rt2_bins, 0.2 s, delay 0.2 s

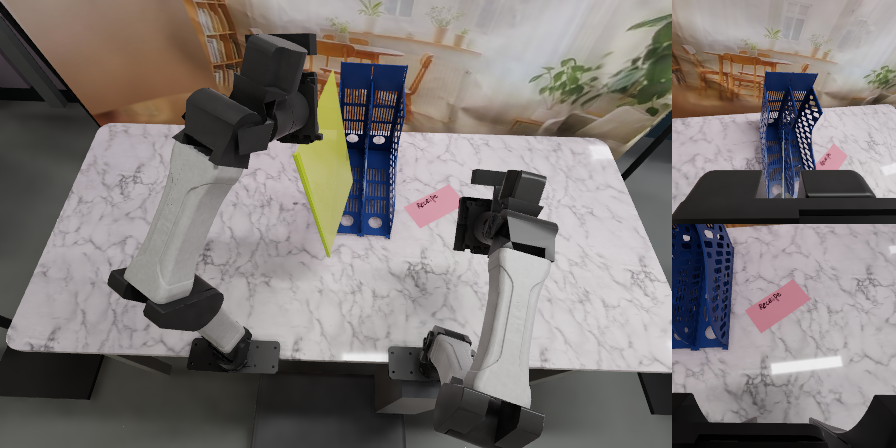R 198 -269 213, 56 -4 -83, -8 -100 -1, 50. L 305 49 416, 79 -28 -55, -21 -96 19, 3. Camera -150 -1 894, 49 1 -87, 4 -100 1

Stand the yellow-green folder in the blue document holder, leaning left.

0 128 128 128 128 128 128 82 146 118 118 132 125 133 255
